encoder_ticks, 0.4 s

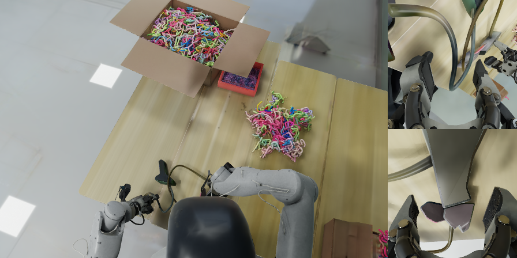R joints -159 79 124 -92 128 29 -16, 395 -91 57, 11 7 -99, -65 -75 -12, 90. L joints 104 -70 -97 -124 18 44 -64, 322 197 125, 41 -52 -75, 55 -52 66, 51. Camera 72 23 1318, 46 0 -89, 2 -100 1
243,2947,3455,997,3510,2378,1866,90,3226,1252,945,641,2252,2550,1317,51

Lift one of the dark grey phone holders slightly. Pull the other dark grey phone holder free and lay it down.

229,2966,3435,1017,3512,2359,1884,90,3213,1235,961,659,2268,2542,1321,51
